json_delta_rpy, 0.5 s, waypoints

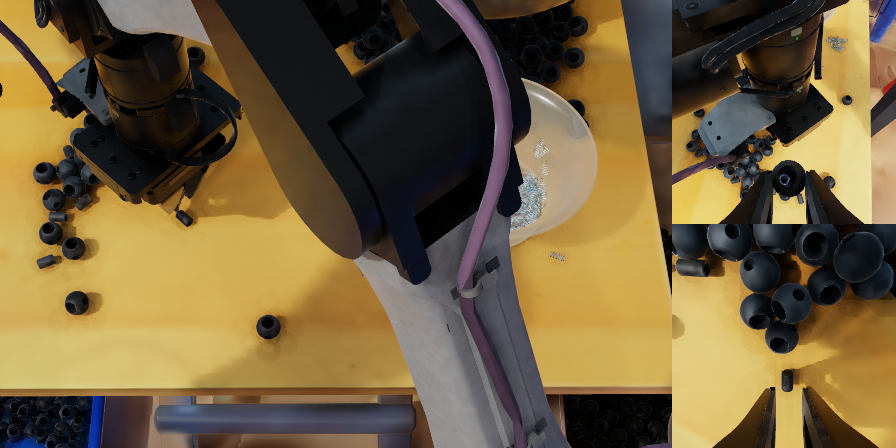R 294 49 35, -1 -1 -100, 73 -68 0, 13. L 268 152 197, 14 -77 -62, -98 -19 1, 16. Camera -150 -74 755, 50 0 -87, 0 -100 0

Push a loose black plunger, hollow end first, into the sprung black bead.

{"right": {"position": {"x": 4.9, "y": 4.2, "z": -19.5}, "rotation": {"roll": 0.0, "pitch": 0.3, "yaw": -2.8}, "grip": 0.16}, "left": {"position": {"x": 0.3, "y": 0.1, "z": -0.1}, "grip": 0.00}}
